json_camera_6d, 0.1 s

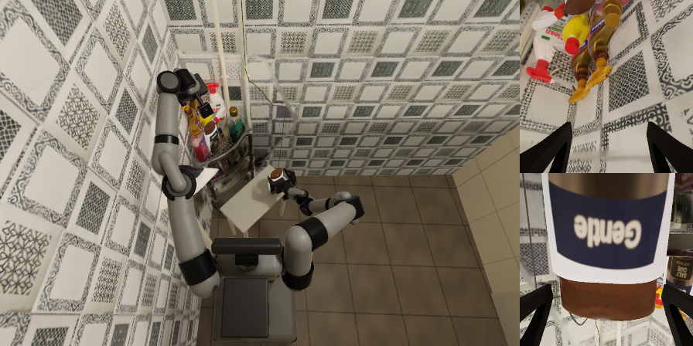R 84 6 1346, -44 -63 64, -89 40 -22, 89. L -259 -280 987, -30 5 95, -78 56 -27, 59. Camera 1229, 0 -47 -88
{"right": {"position": [0.084, 0.006, 1.346], "rotation": [0.122, 0.667, 0.735, -0.887, 0.405, -0.220], "gripper": 0.089}, "left": {"position": [-0.259, -0.280, 0.987], "rotation": [0.548, 0.827, 0.129, -0.782, 0.561, -0.273], "gripper": 0.059}}

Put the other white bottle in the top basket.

{"right": {"position": [0.082, -0.001, 1.350], "rotation": [0.118, 0.666, 0.736, -0.887, 0.405, -0.224], "gripper": 0.087}, "left": {"position": [-0.259, -0.280, 0.987], "rotation": [0.547, 0.827, 0.129, -0.783, 0.560, -0.272], "gripper": 0.060}}
